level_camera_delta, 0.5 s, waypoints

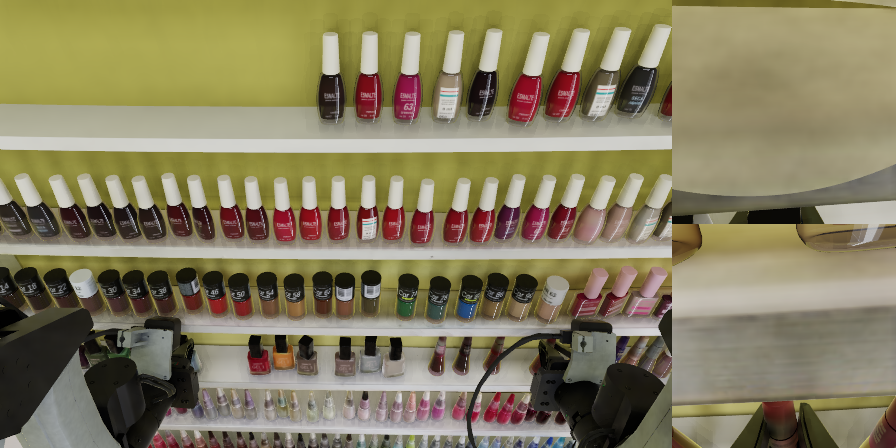R 311 574 406, 2 25 97, 100 2 -3, 15. L -243 585 423, 9 26 96, 100 0 -9, 16. Camera 503, -1 63 78, 100 1 0

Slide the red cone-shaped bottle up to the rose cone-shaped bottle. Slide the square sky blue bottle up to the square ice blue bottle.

R522498500500498499510 L490480480501501500513
